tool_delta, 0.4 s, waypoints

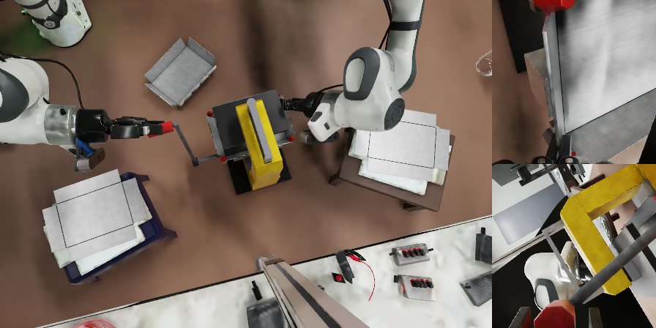R -201 708 237, 99 16 3, -15 86 48, 45. L 109 896 376, -59 72 38, -81 -54 -24, 3. Camera 1078, 0 98 21, 100 0 0

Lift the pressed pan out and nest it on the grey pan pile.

R458536456501500499524 L500500500500499500497
